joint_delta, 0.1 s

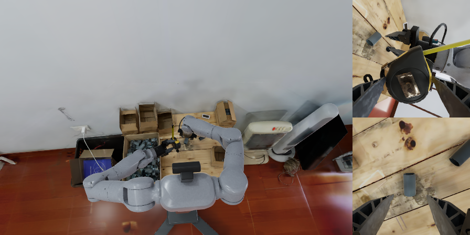R joints -23 -70 -11 -67 160 12 -64, 435 -62 79, 0 0 -100, -41 -91 0, 52. L joints 66 -28 -18 -104 -143 16 -12, 342 36 201, 41 -86 -30, 34 -17 93, 72. Camera -115 48 1461, 47 -3 -88, -7 -100 -1

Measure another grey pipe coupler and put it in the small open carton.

R485494518511483506494499 L500500500500500500500486
